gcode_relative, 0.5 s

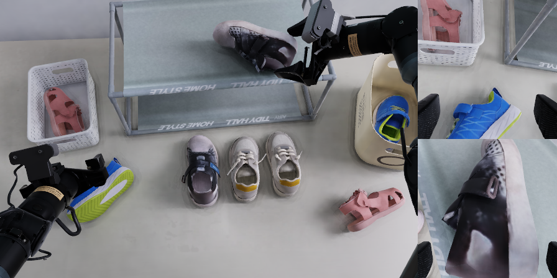R 497 -153 239, 32 71 -63, 94 -33 10, 98. L 280 272 155, 74 -3 -68, 15 -97 20, 87. Camera 9 8 855, 43 0 -90, 0 -100 0

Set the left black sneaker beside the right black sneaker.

T1 G91 G1 X3.3 Y10.4 Z-11.3 A0.1 B0.5 C0.2 S99.3
T2 G91 G1 X-0.8 Y12.5 Z3.3 A1.7 B-0.3 C0.9 S88.2
